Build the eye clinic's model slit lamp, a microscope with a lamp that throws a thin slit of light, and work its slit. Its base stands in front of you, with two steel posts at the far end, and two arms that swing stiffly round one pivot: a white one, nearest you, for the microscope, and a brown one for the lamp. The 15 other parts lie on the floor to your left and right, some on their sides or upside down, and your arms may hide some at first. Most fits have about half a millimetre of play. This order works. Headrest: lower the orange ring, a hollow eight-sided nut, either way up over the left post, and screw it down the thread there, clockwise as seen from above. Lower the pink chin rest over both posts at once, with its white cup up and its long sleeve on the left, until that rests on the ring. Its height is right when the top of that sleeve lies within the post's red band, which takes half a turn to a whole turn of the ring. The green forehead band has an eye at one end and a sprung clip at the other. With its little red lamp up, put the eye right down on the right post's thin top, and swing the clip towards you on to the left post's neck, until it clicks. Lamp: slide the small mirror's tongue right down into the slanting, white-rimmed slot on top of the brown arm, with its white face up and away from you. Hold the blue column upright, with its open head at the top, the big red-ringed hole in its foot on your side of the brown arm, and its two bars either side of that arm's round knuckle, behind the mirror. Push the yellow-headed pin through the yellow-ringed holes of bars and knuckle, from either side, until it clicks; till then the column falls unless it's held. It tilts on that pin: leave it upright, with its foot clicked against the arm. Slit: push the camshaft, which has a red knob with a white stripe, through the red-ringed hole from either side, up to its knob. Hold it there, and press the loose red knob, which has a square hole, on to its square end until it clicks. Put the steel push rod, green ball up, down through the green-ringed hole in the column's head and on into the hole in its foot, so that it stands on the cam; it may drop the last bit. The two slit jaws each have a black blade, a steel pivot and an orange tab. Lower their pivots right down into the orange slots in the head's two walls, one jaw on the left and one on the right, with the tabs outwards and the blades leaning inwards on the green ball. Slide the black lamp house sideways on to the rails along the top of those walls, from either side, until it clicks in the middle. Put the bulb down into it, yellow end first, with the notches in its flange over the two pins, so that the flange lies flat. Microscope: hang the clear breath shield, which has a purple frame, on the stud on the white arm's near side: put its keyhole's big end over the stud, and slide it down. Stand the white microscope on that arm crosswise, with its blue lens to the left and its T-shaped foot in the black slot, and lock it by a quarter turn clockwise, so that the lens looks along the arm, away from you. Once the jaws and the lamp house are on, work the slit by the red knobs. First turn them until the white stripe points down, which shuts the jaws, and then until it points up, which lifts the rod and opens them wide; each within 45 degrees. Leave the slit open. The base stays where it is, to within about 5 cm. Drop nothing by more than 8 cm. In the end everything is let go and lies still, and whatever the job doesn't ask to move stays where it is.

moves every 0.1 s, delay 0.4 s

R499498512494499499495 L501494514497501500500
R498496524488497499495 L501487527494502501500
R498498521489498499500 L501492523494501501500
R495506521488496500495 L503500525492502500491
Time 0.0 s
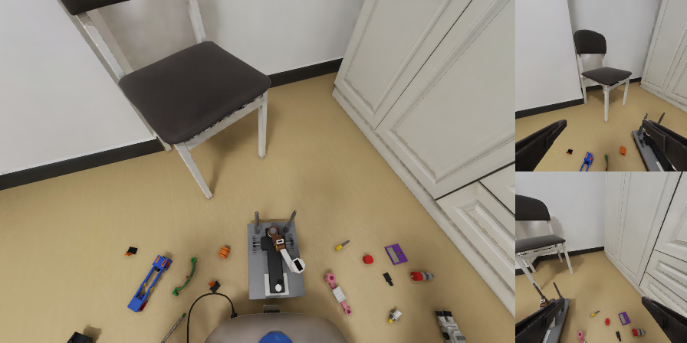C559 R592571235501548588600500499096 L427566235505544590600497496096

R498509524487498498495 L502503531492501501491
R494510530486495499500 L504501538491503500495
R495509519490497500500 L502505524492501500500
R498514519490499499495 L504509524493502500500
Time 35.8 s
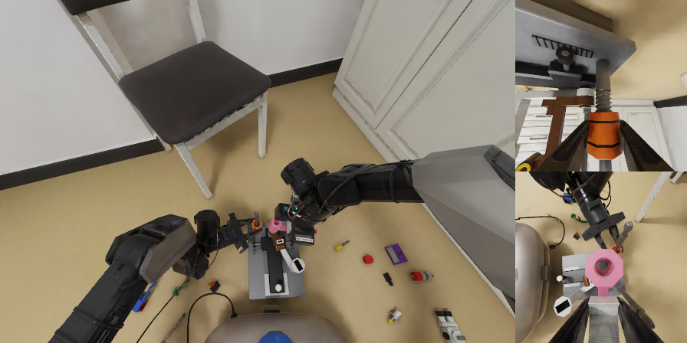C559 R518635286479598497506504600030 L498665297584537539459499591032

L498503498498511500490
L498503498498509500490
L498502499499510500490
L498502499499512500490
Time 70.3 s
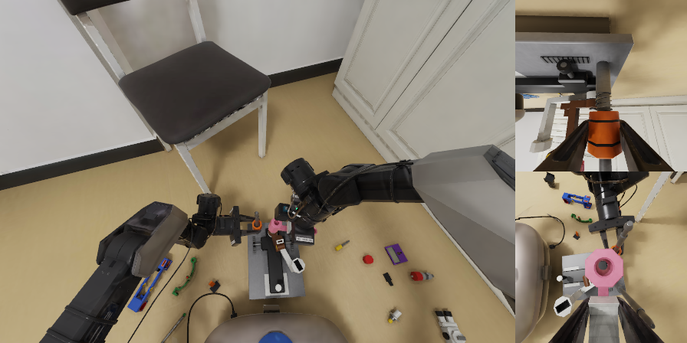C559 R518635286479598497506504600030 L498666296592538510489499599032

L499502500499506500490
L499503499
L499504498
L499502499
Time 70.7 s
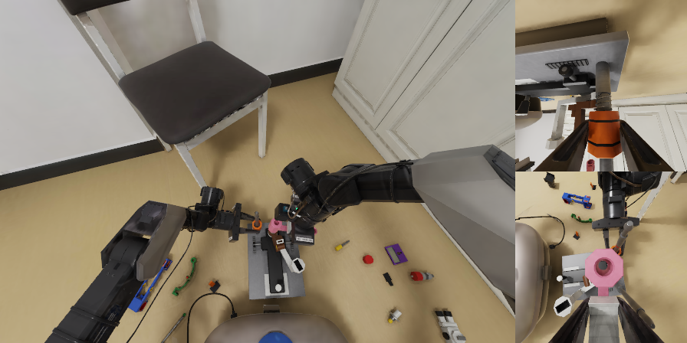C559 R518635286479598497506504600030 L498666296592538495506499600032

hold
L499501500500500500515
L499501501500500500515
R500497494500496501490 L488494504500500500510
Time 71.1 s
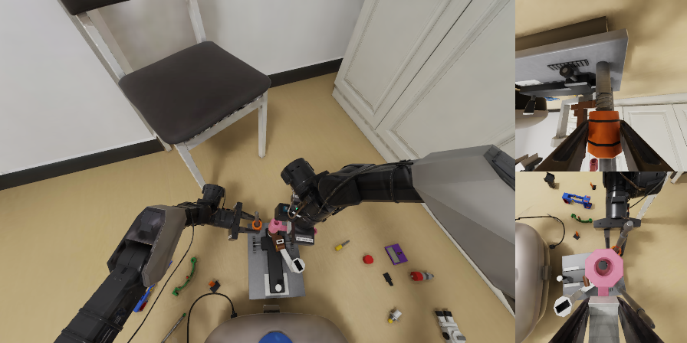C559 R518635286479598497506504600030 L498666295592537492509499600032

R501493489499493501490 L477488507
R501494492499495500490 L469480507
R499494499 L468472508500499500500
R498497500 L474471507
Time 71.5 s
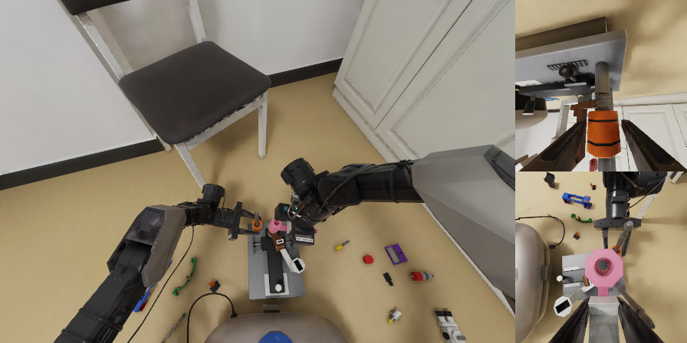C559 R518635286479598497505504600030 L498666296592538492509499600045

R499498499 L491466503497500500500
R499498499 L506462496495500500500
R499498499 L513460493495501500500
R499498499 L514456496
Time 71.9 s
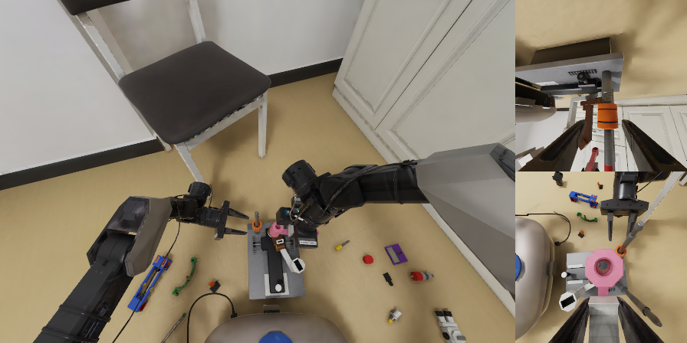C559 R518634284479598495501505600030 L487662295592538491509502600045

L510455499502499498500
L508455500502498498500
L508455497504498498500
L509454495506498498500
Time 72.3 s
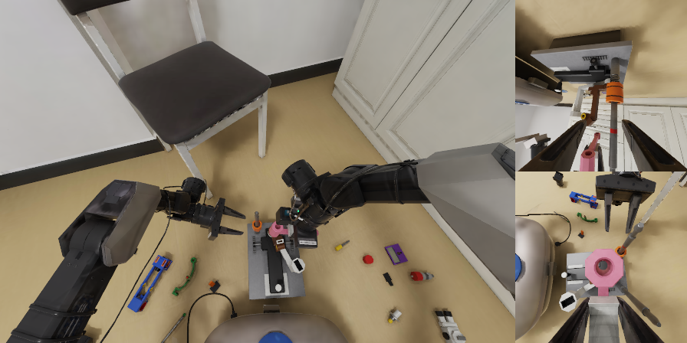C559 R518634284478598495500505600030 L486651292591539488509510599045

L508457494506498498500
L513465492505498499500
L516474491503498499500
L517480489
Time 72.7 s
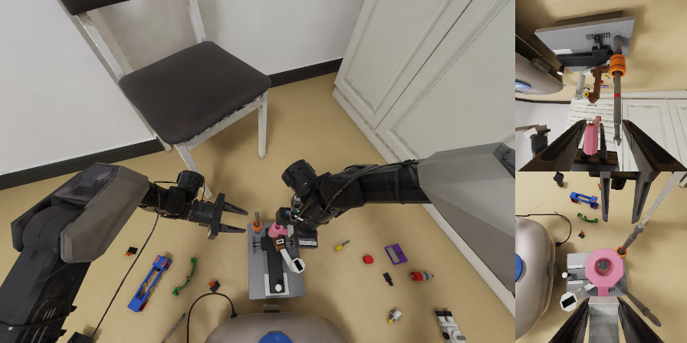C559 R518634284478598495500505600030 L489637290592538491506509599045

L514485491502500499500
L509490495
L509496497501500499500
L509500499
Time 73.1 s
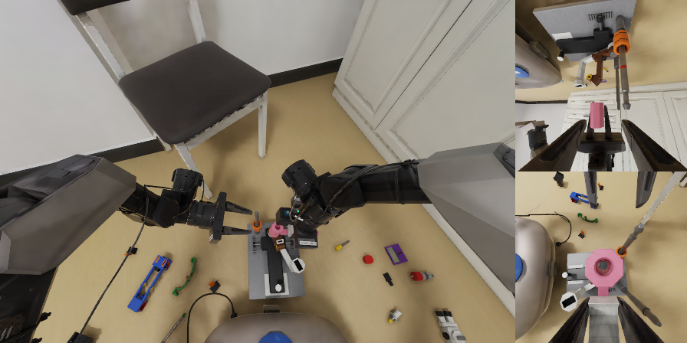C559 R518634284478598495500505600030 L493626287593537496502505600045

L510502497499500500500
L509503497
L509504497
L509505497
